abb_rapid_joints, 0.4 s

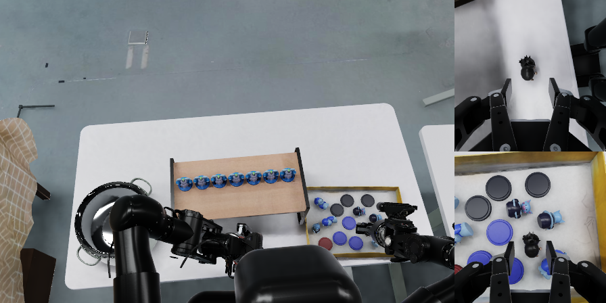R joints 88 -55 -52 100 -46 -4 -17, 340 -371 67, 40 -4 -92, -8 -100 1, 43. L joints -88 7 31 -102 105 -25 11, 268 10 66, 16 -36 -92, -97 11 -21, 52. Camera 10 48 1278, 44 3 -90, 1 -100 -2
T_ROB_R: MoveAbsJ [87.5,-54.7,-51.9,100.0,-46.2,-3.7,-17.1], vmax, fine, tool0;
T_ROB_R: g_MoveTo 42.8;
T_ROB_L: MoveAbsJ [-88.2,7.4,30.8,-101.9,104.5,-25.2,11.0], vmax, fine, tool0;
T_ROB_L: g_MoveTo 51.8;

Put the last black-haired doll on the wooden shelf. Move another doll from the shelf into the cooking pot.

T_ROB_R: MoveAbsJ [81.6,-50.8,-50.8,96.2,-45.3,-7.8,-15.6], vmax, fine, tool0;
T_ROB_R: g_MoveTo 42.7;
T_ROB_L: MoveAbsJ [-84.5,2.2,31.1,-94.0,105.4,-24.2,9.6], vmax, fine, tool0;
T_ROB_L: g_MoveTo 52.2;
